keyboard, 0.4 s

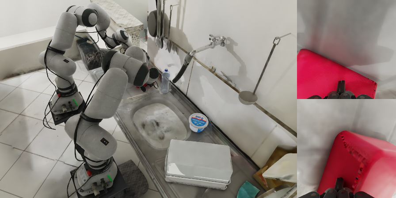R -31 1001 1184, -17 74 66, -60 -60 52, 0. L -99 1004 1359, 41 72 -56, 60 25 76, 0. Camera 1052, -1 71 70, 100 1 0

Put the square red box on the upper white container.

R> a7 r36 s26 k1 e1 x1 L> a7 r31 s19 q2
